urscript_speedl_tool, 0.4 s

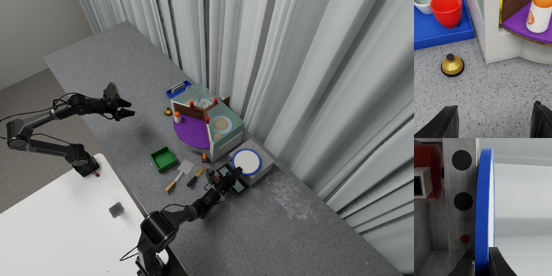R 135 963 448, 71 0 71, 0 -100 0, 6. L -346 857 701, 73 59 34, 42 1 -91, 49. Camera 1065, 0 84 54, 100 0 0

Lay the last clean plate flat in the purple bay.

speedl(in_tool([0.000, 0.027, -0.034, 0.01, 0.00, -0.01]), a=5) # right
rq_move(255) # right
speedl(in_tool([0.000, 0.000, 0.000, 0.00, 0.00, 0.00]), a=5) # left
rq_move(127) # left
